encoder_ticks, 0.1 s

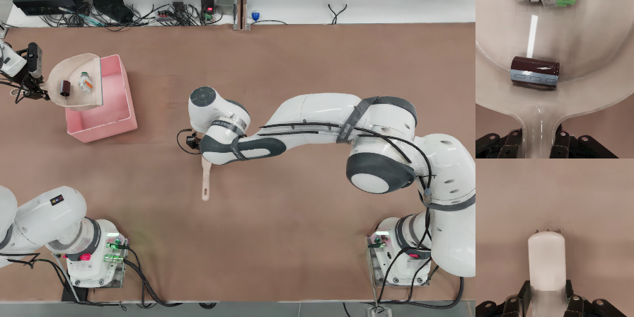R joints 58 46 7 -81 -3 132 65, 318 145 58, -3 8 -100, 2 -100 -8, 39. L joints 33 5 -11 -126 -7 130 103, 495 723 178, 0 -11 -99, -97 -26 3, 26. Camera -94 21 1044, 36 1 -93, 0 -100 -1
2703,2577,2131,1122,2014,3550,2783,39,2423,2110,1924,619,1972,3524,3221,26

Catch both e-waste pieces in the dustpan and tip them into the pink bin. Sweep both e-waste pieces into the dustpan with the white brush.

2719,2595,2116,1143,1994,3550,2807,0,2425,2133,1925,648,1961,3532,3221,0
